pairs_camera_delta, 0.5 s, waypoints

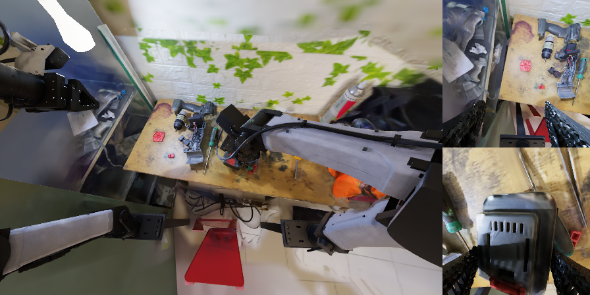R 61 23 542, -6 24 97, 85 52 -7, 81. L -354 -108 357, 6 0 100, 100 0 -6, 70. Camera 561, -3 -45 -89

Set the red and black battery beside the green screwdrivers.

R: position x=-45 y=+15 z=-10 rotation rx=+6.0 ry=-11.1 rz=-7.3 grip=-41 | L: position x=+0 y=+0 z=+0 grip=-1
